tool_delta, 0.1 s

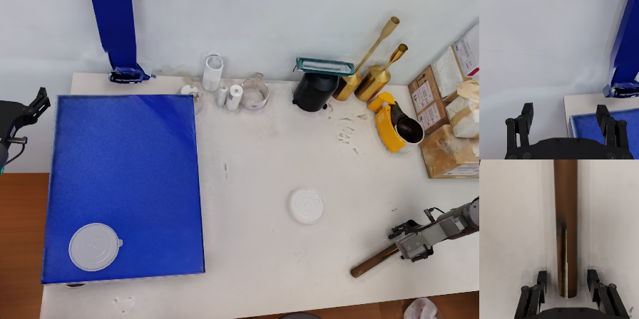R 560 850 176, -18 98 -10, -47 0 88, 46. L -281 639 383, 1 30 96, 100 1 -2, 72. Camera 865, 17 90 40, 98 -19 0

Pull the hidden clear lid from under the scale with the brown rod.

R500500500500500500499
